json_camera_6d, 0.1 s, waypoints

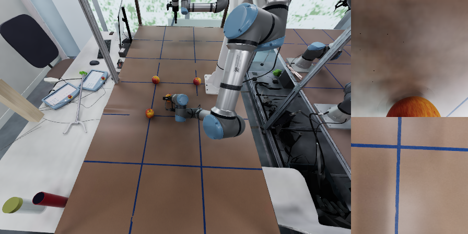R 5 -1136 1773, 4 54 84, 0 -84 54, 88. L -49 -160 1290, -33 -14 93, -94 0 -33, 87. Camera 1006, 0 -58 -82
{"right": {"position": [0.005, -1.136, 1.773], "rotation": [-0.999, 0.018, 0.030, 0.001, -0.844, 0.537], "gripper": 0.088}, "left": {"position": [-0.049, -0.160, 1.290], "rotation": [-0.044, 0.990, 0.133, -0.943, 0.003, -0.333], "gripper": 0.087}}

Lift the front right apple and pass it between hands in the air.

{"right": {"position": [0.005, -1.136, 1.773], "rotation": [-0.999, 0.018, 0.030, 0.001, -0.844, 0.537], "gripper": 0.088}, "left": {"position": [-0.051, -0.159, 1.300], "rotation": [-0.047, 0.990, 0.132, -0.943, 0.000, -0.334], "gripper": 0.087}}
